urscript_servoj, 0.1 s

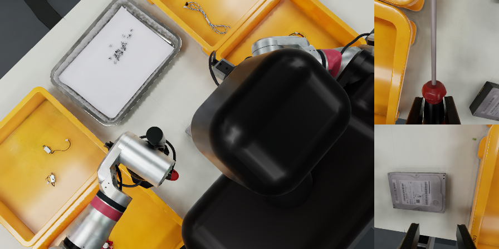R joints -10 -41 25 -140 -32 96 -39, 176 -169 127, 7 15 -99, 0 -99 -15, 48. L joints -56 48 -64 -119 48 89 -9, 227 112 100, -1 0 -100, 31 -95 0, 26. Camera 120 95 1163, 11 -12 -99, -73 -68 0
servoj([-0.1819, -0.7203, 0.4342, -2.4420, -0.5543, 1.6752, -0.6723]) # right
rq_move(0) # right
servoj([-0.9833, 0.8292, -1.1127, -2.0725, 0.8342, 1.5452, -0.1562]) # left
rq_move(119) # left

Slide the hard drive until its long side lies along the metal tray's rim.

servoj([-0.2301, -0.6741, 0.5917, -2.4453, -0.4710, 1.6786, -0.5856]) # right
servoj([-1.0474, 0.7826, -1.1849, -2.0136, 0.8406, 1.5130, 0.0525]) # left
rq_move(255) # left
